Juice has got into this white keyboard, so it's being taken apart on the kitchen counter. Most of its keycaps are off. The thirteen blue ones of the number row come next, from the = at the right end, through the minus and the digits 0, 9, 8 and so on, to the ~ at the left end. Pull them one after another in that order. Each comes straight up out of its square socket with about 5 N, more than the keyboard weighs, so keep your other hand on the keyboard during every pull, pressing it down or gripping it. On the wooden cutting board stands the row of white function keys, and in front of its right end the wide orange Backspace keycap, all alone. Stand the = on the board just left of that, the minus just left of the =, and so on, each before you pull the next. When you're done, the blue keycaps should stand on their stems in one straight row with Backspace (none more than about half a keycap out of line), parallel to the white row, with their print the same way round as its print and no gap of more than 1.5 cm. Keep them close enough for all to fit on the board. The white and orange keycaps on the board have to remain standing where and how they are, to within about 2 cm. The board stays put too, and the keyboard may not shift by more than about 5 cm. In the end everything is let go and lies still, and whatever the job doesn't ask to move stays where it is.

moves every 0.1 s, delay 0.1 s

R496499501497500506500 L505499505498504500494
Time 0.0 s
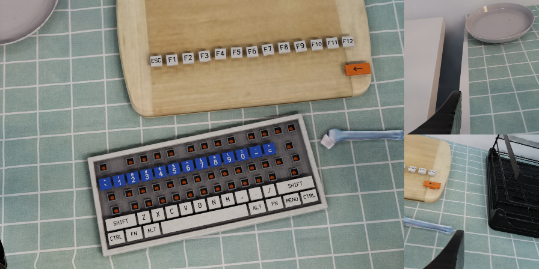C571 R579677294502535594597477506100 L421679290489534593599516506100

R493497501493500512500 L510497510496507500494
R486494503488502521490 L520495518495513500486
R482491506485503528490 L528492524495516500488
R478491509482504531488 L534493526495518501483
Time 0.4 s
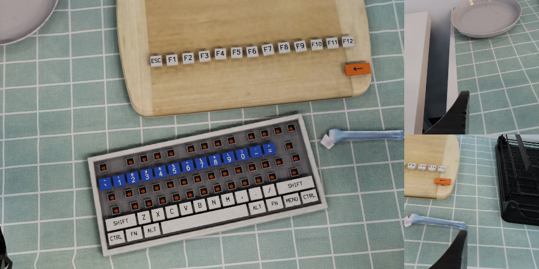C571 R576677295497544590599491507093 L425680293497540591599516496086

R476492510480506532492 L536495526496518500488
R474493512479507531490 L539498523496517500483
R473495514478508530493 L540501521496516500488
R471497516476510528490 L541504518496516499483
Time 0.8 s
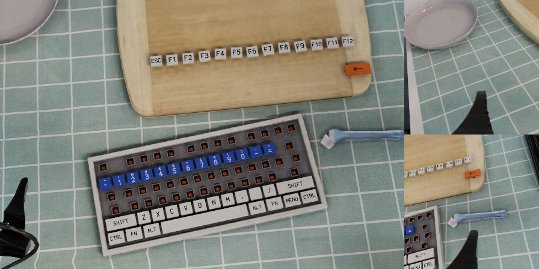C571 R568676298485562577597526498079 L437681301516547587595516474063

R470499517475511527493 L541506515497515499488
R469502518474513525490 L542508511497515499483
R468504518474513523493 L543509509497515498488
R465507519473514522490 L543510506496515498484
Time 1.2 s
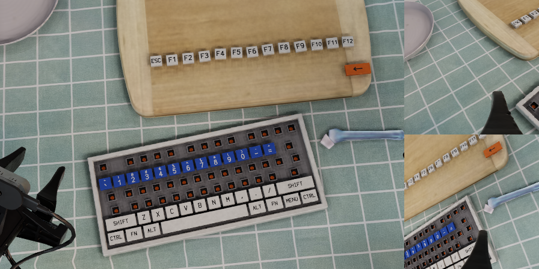C571 R559676303474577559584548474067 L450684305530552580589515456040

R463510519472515521493 L544511503496515498489
R461514518471516519490 L544513499496515498483
R460517517471516517493 L543514497496514497488
R459521516470517515490 L542515494496514497487
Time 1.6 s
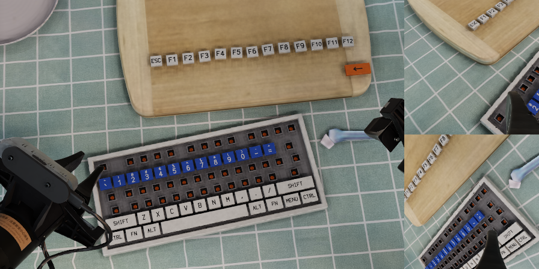C571 R547681309465586537565551444054 L463690305543557570580512441018

R458522515470517514493 L541516492496514497492
R457526513469518512495 L541516489496514498491
R456529511468518511500 L540517487495513498500
R456534508467519508500 L538518485495513498500
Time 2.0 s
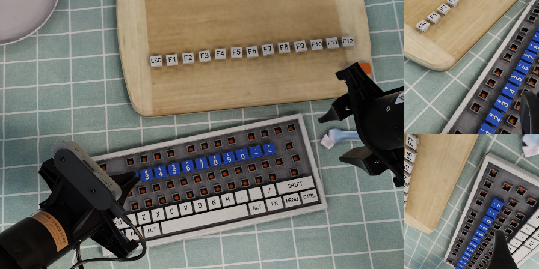C571 R534690314458590514545534417045 L476696302554560558569508428000

R456536505467519507500 L537519483494512497500
R463531502473515505500 L530515485495510497500
R471524500479512503500 L524511487496508498500
R483512499488507502500 L515505493498504498500
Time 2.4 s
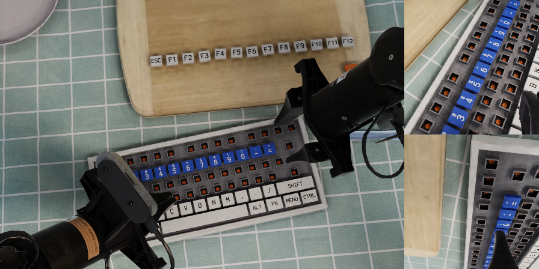C571 R521702316454588493526505404045 L485703297562563547559502419000

R491504498494503501500 L509502497
R495499498497501501500 L505500499
R496498499 L504500500
R497499498 L504500501
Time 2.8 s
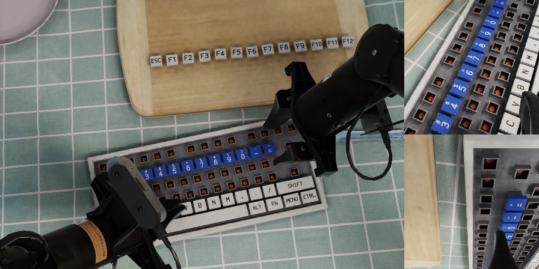C571 R518704316453587489521499402045 L488704296563563545556502417000

R497499498 L503500501
R498499499 L503500501
L502499501
hold
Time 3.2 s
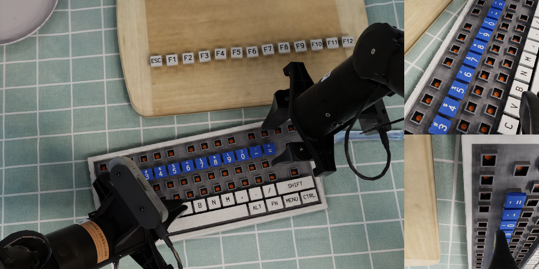C571 R518704316452587488522498402045 L488704296564563544556501417000

hold
hold
hold
R497506503 L500510503
R494511507 L500519506
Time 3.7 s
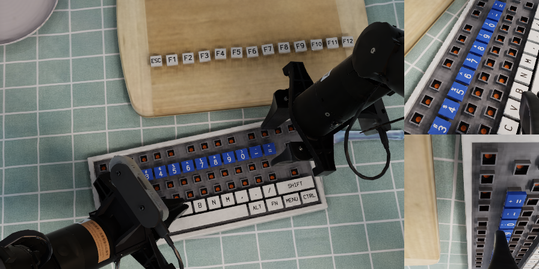C571 R518704316452587487522498402045 L489704296564563544557500418000

R495514506 L499520506
R497515505 L498516504
R499515504 L496514501
R500515503 L493514499
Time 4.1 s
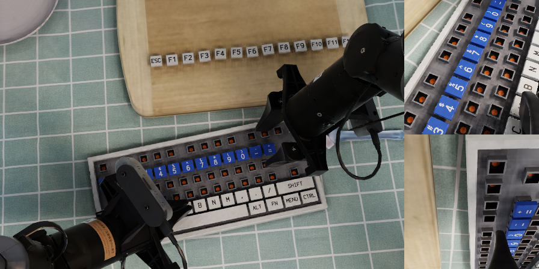C571 R516708317452587486521496402045 L490710297565562544557499418000

R501513502 L491515496
R502512500 L490515495
R503509499 L491512496
R503506498 L490512495499501504500
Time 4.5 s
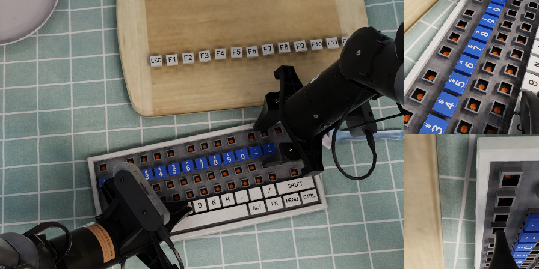C571 R515711318452586487521497402045 L490712297567559545557499418000

R503505498 L490512495498500505500
R503504498 L489512494497500505500
R503504498 L489512494497500505500
R503504498 L490512494497500505500
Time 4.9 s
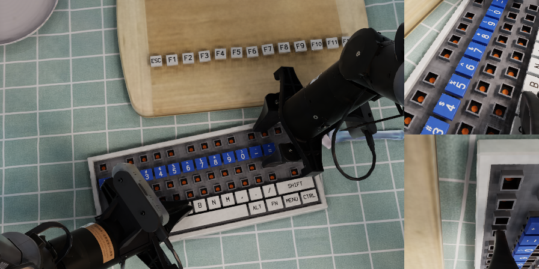C571 R515712317452587487521497402045 L490712297567558546556500417000

R502503499 L491510495497500505500
R501501500 L492510495497500505500
R501501500 L493508496498500504500
L493508496498500504500
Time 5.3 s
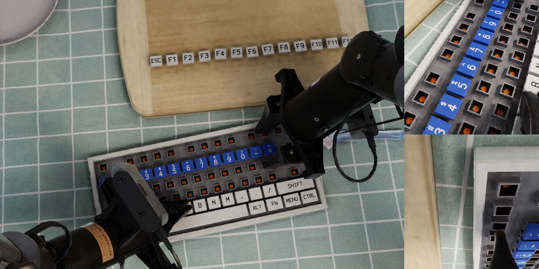C571 R516712317452587488521498402045 L489712298567558546556500417000

L494508496497500503500
L494508496497500503500
L494508496497500503500
L494508496497499503500
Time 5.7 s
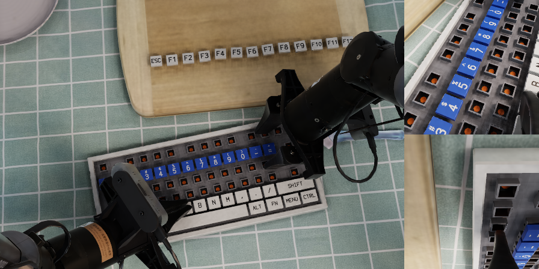C571 R516713317452587488521498402045 L489712298568558546556501417000

L494507496497499503500
L494508495497499503500
L494508496497499503500
L495507496497499503500
L495507496497499503500
L495507496497499503500
L495507496498500503500
L495507496498500503500
L495507496498500503500
L495507496497499503500
R500500500500500500460 L495507496497499503500
R500500500500500500460 L495507496497500503500
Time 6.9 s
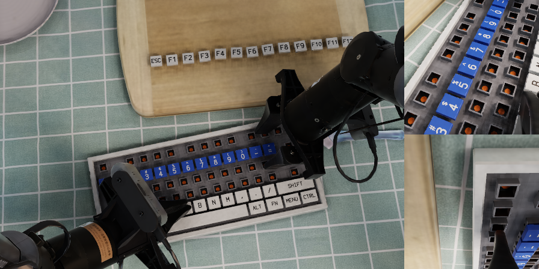C571 R516713317452587488521498402037 L489712298568558546556501417000

R500500500500500500470 L495507496498500503500
R500500499500500500487 L495507496498500503500
R500500500500500500487 L495507496498500503500
R500500499500500500487 L495507496497499503500
R499495502 L495507496497499503500
R497490504 L495507496497500503500
R497483503 L495507496498500503500
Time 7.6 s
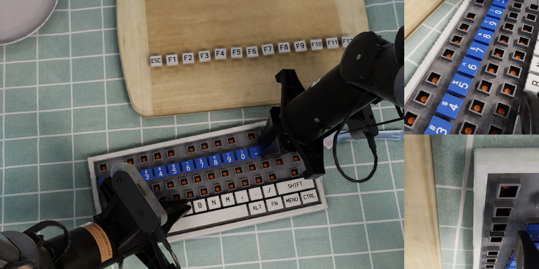C571 R516713317452587488521498402014 L489712298568558546556501417000

R497475503 L495507496498500503500
R507473511 L495507496498500503500
R517473519501501502490 L495507496497499503500
R537481541501504501490 L495507496497499503500
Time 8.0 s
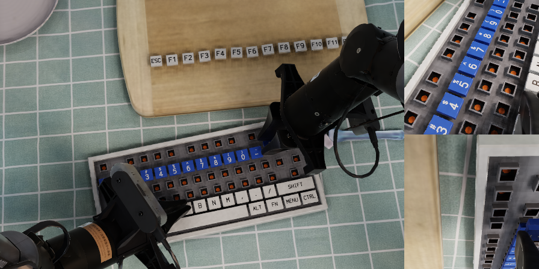C571 R517708318453587487521496402014 L489712297568558546556501417000

R552489558501506500490 L495507496497500503500
R557495564501506500490 L495507496498500503500
R556499560501505499490 L495507496498500503500
R539505540500503499490 L495507496498500503500
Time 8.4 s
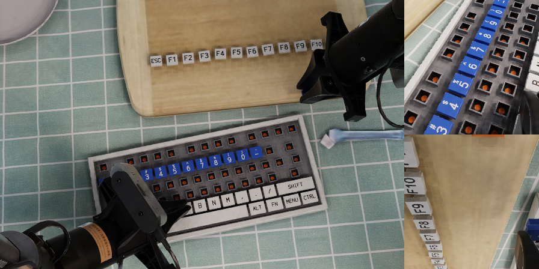C571 R531706337451587491513498401014 L489712297568558546556501417000

R523508524 L495507496497499503500
R510511510 L495507496497499503500
R504510504 L495507496497500503500
R503505503 L495507496498500503500
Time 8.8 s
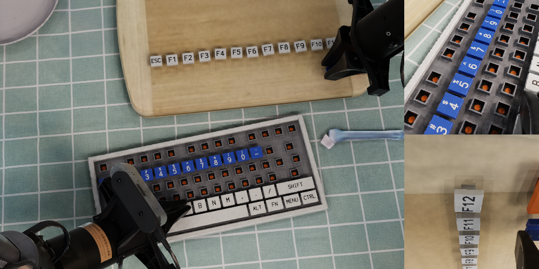C571 R539710344451587491511496401014 L489712297568558546556501417000

R503501504 L495507496498500503500
R503500504 L495507496498500503500
R503500504 L496507496497499503500
R503500504 L495507496497499503500
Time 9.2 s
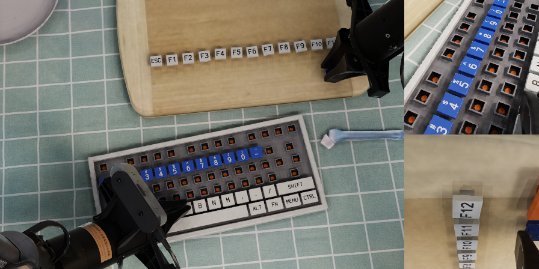C571 R539710344451587491512496401014 L489712297568558546556501417000

R503500504 L496507496497500503500
R502500504 L496507496498500503500
R502500504 L495507496498500503500
R502500503 L495507496498500503500
R501500502 L496507496497499503500
L496507496497500503500
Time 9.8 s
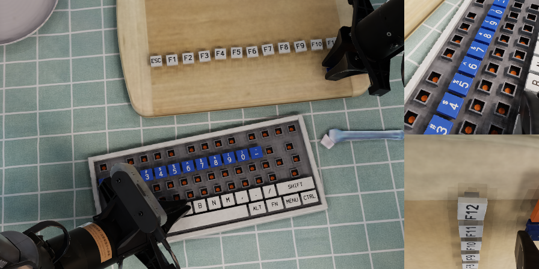C571 R539710345451587492512497401014 L489712297568558546556501417000

L495507496497500503500
L495507496498500503500
R500500500500500500517 L495507496498500503500
R500500500500500500517 L495507496498500503500
R500493500500500500512 L496507496497500503500
R499485499 L496507496497499503500
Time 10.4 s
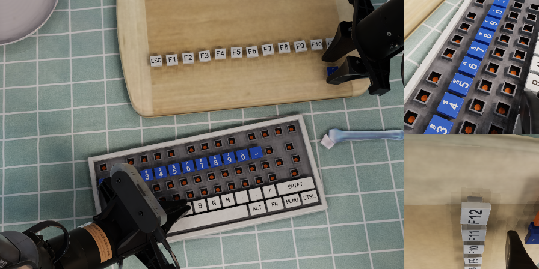C571 R539711346451587492511497401028 L489712297568558546556501417000

R487483486500498500515 L495507496497499503500
R474482472500497501515 L495507496498500503500
R450487449499494501507 L496507496498500503500
R432492432499493501500 L495507496498500503500
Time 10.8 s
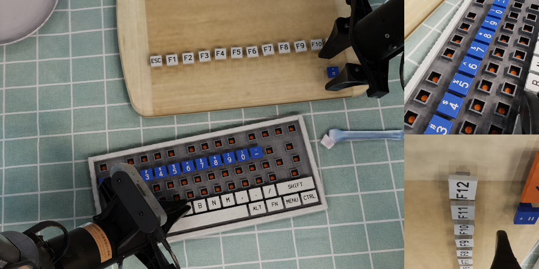C571 R536707341452587492513498401043 L489712297568558546556501417000

R430496432499493501500 L495507496497500503500
R437499438500495501500 L496507496497500503500
R458503460 L496507496497500503500
R477506477 L495507496498500503500
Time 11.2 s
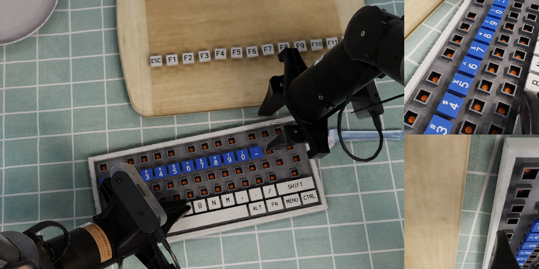C571 R515707320453587487523498403043 L489712297568558546556501417000

R490509490 L495507496498500503500
R496511494 L496507496498500503500
R497512494 L496507496497499503500
R498512493 L496507496497500503500
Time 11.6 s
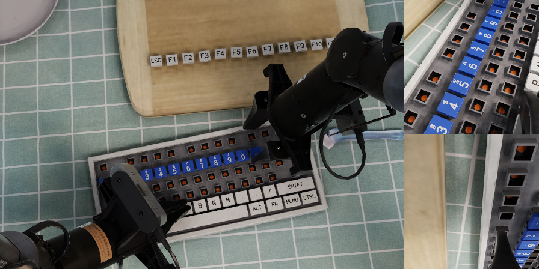C571 R512710318453587489521499402043 L489712297568558546556501417000

R498508493 L495507496497500503500
R498504493 L495507496498500503500
R498501493 L495507496498500503500
R498501493 L496507496498500503500
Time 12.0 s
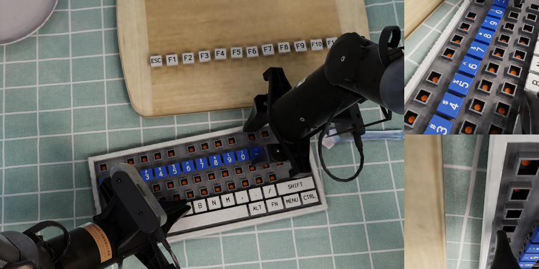C571 R512712318452587489521499402043 L489712297568558546556501417000

R498501493 L495507496497499503500
R498500494 L495507496497500503500
R499500496 L496507496497500503500
R499499498 L495507496498500503500
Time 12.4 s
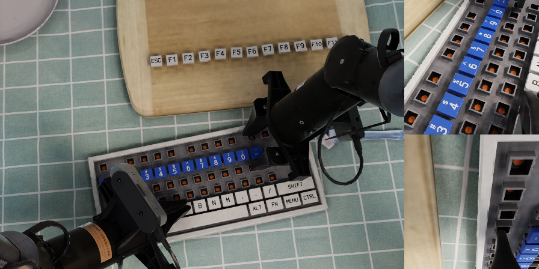C571 R512713317453587488521498402043 L489712297568558546556501417000

L495507496498500503500
L496507496498500503500
L496507496497499503500
L495507496497500503500
L495507496497500503500
R500499500500499500460 L496507496498500503500
R500499500500499500460 L495507496498500503500
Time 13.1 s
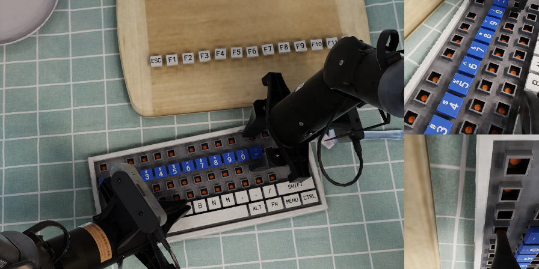C571 R512713316453587488521498402036 L489712297568558546556501417000

R500499500500499500472 L496507496498500503500
R500499501500499500487 L496507496497499503500
R500499500500499500487 L496507496497500503500
R500499500500499500487 L496507496497500503500
R498494502 L496507496498500503500
R497489503 L496507496498500503500
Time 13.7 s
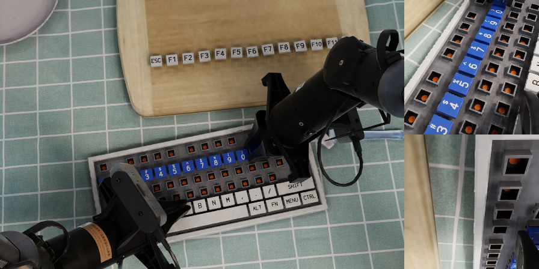C571 R512713316453587488521498402014 L489712297568558546556501417000

R497483503 L496507496498500503500
R497477503 L496507496497500503500
R508476511501502501490 L496507496497500503500
R519482520501503501490 L496507496497500503500
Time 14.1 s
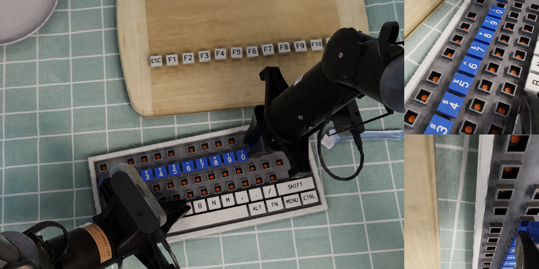C571 R511708317453587486523497403014 L489712297568558546556501417000

R539491541501506500490 L496507496498500503500
R552496560501508500490 L496507496498500503500
R557502566500508499490 L496507496498500503500
R556506561500507499490 L496507496497500503500
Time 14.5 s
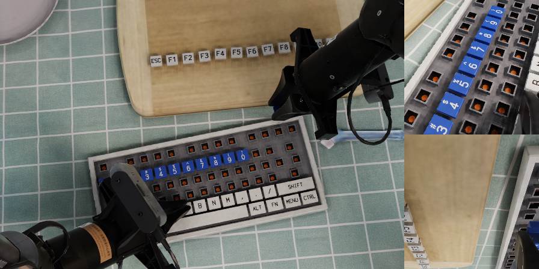C571 R522704331451586490516498401014 L489712297568558546556501417000

R539511541499504499490 L496507496497500503500
R524515524 L496507496497500503500
R511518510 L496507496498500503500
R504518504 L496507496498500503500
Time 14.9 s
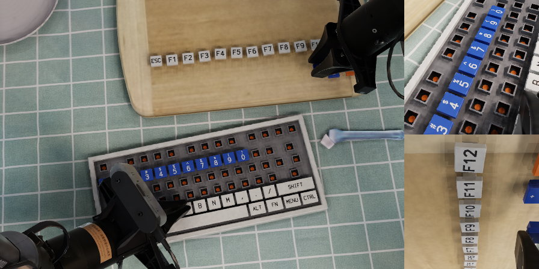C571 R534707344451587492511497401014 L489712297568558546556501417000

R503512502 L496507496498500503500
R502508504 L496507496497500503500
R502505504 L496507496497500503500
R502505504 L496507496497499503500
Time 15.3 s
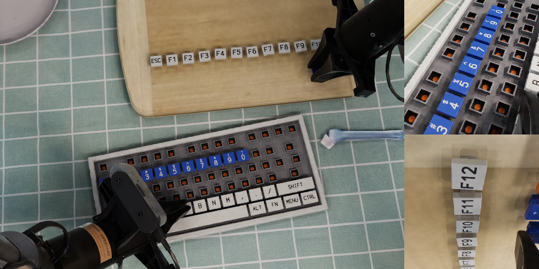C571 R534709344451587490513496401014 L489712297568558546556501417000

R502505504 L496507496498500503500
R502505504 L496507496498500503500
R502504503 L496507497498500503500
R502503502 L496507496497500503500
R501502500 L496507496497500503500
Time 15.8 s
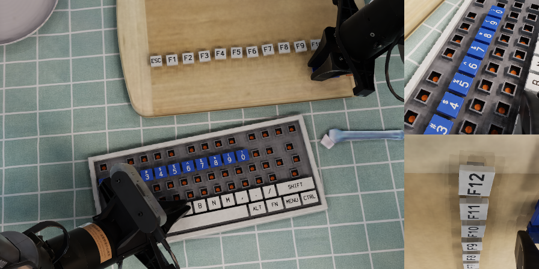C571 R534710345451587492512497401014 L489712297568558546556501417000

L496507496497500503500
L496507496498500503500
L496507497498500503500
L496507496498500503500
L496507496497500503500
R500500500500500500517 L496507496497500503500
R500499500500500500517 L496507496497500503500
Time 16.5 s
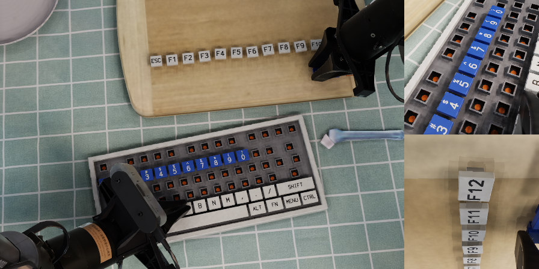C571 R534711345451587492512497401015 L489712297568558546556501417000

R500493500500500500512 L496507497498500503500
R500486500 L496507497498500503500
R488484487500499500515 L496507496498500503500
R475483474501497500515 L496507496497500503500
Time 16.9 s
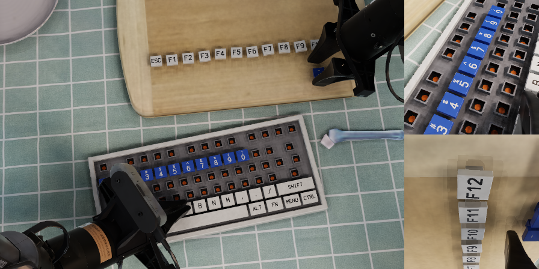C571 R534710345451587492511497401032 L489712297568558546556501417000

R453488451501495500507 L496507496497500503500
R434493435501493500500 L496507497497499503500
R432496435500493501500 L496507496498500503500
R438497442501495501500 L496507496498500503500
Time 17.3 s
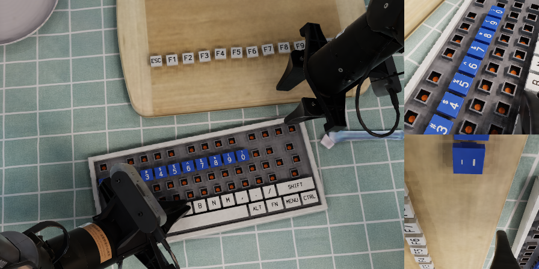C571 R520707328452587488518497402043 L489712297568558546556501417000

R460501464 L496507496498500503500
R478505481501499500500 L496507496497500503500
R491509494 L496507496497500503500
R495512499 L496507496497500503500
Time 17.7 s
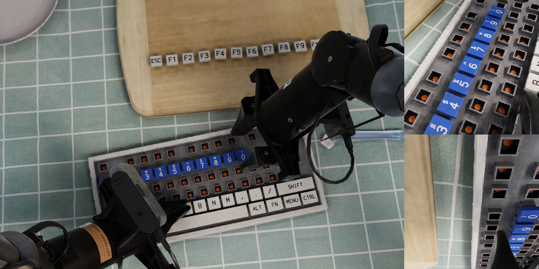C571 R508708315453587487522497403043 L489712297568558546556501417000

R497513499 L496507496498500503500
R498512498 L496507497498500503500
R498507498 L496507496498500503500
R498504498 L496507496497500503500
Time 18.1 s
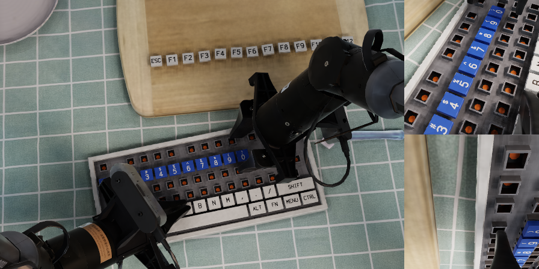C571 R507712315453587487521497402043 L489712297568558546556501417000

R498502498 L496507496497500503500
R498501498 L496507496497500503500
R498501498 L496507496498500503500
R498501498 L496507496498500503500
R499501498 L496507496498500503500
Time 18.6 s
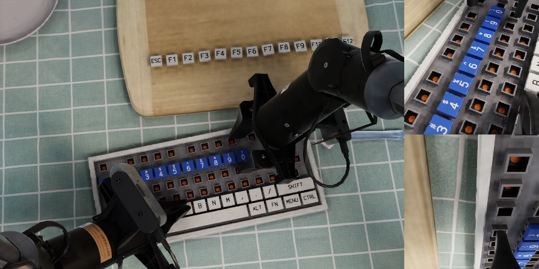C571 R507712315453587488521498402043 L489712297568558546556501417000

L496507496497500503500
L496507496497500503500
L496507496497500503500
L496507497498500503500
L496507497498500503500
L496507496498500503500
R500500500500500500460 L496507496497500503500
R500500500500501500460 L496507496497500503500
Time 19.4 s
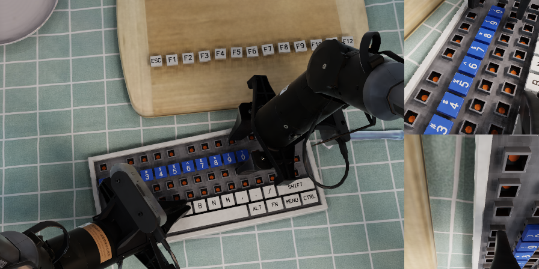C571 R507712315453587487522498402036 L489712297568558546556501417000

R500500500500501500472 L496507496497500503500
R500500500500500500487 L496507496498500503500
R500500500500500500487 L496507497498500503500
R500500500500500500487 L496507496498500503500
R498495502 L496507496497500503500
R496490504 L496507496497500503500
R496483503 L496507496497500503500
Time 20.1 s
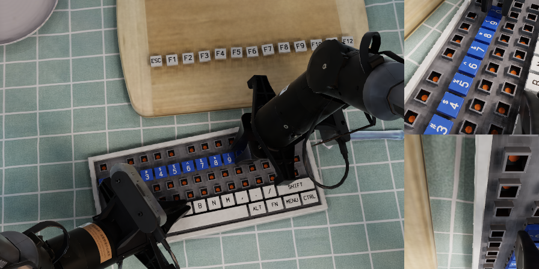C571 R507712315453587487521497402014 L489712297568558546556501417000

R496476503 L496507497498500503500
R507473512501501502490 L496507497498500503500
R517472520 L496507496498500503500
R535480543501504501490 L496507496497500503500
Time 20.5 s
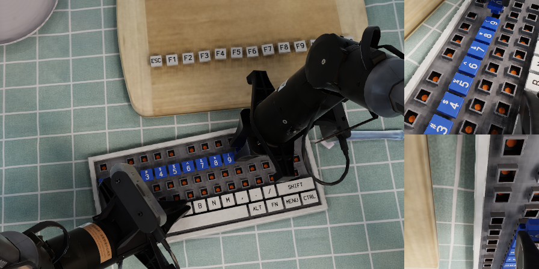C571 R507709316453587487521497402014 L489712297568558546556501417000

R550488561501505500490 L496507496497500503500
R555494567501506500490 L496507497497500503500
R554499563501505499490 L496507496498500503500
R538504542 L496507496498500503500
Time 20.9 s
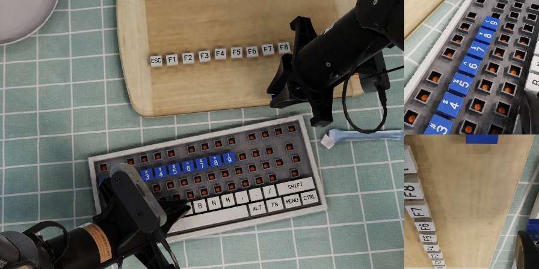C571 R521705335451587492512498401014 L489712297568558546556501417000

R523508525 L496507496498500503500
R511510510 L496507496497500503500
R505511504 L496507497497500503500
R503505503 L496507497497499503500
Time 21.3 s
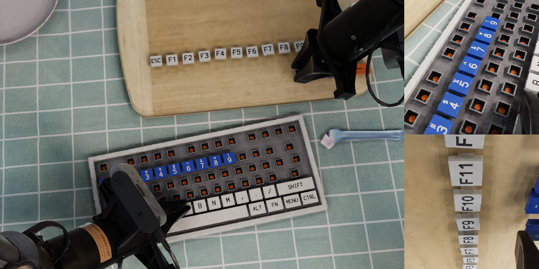C571 R528709343451587492511497401014 L489712297568558546556501417000

R503501504 L496507496498500503500
R503499504 L496507496498500503500
R503499504 L496507496498500503500
R503499504 L496507496497500503500
R503499504 L496507496497500503500
R503499504 L496507497497499503500
R502499504 L496507497498500503500
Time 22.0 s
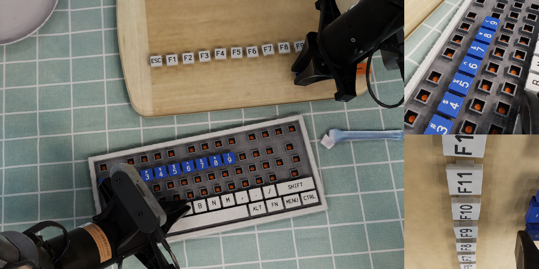C571 R528710343451587492512497401014 L489712297568558546556501417000

R502499503 L496507496498500503500
R501499502 L496507496498500503500
L496507496497500503500
L496507496497500503500
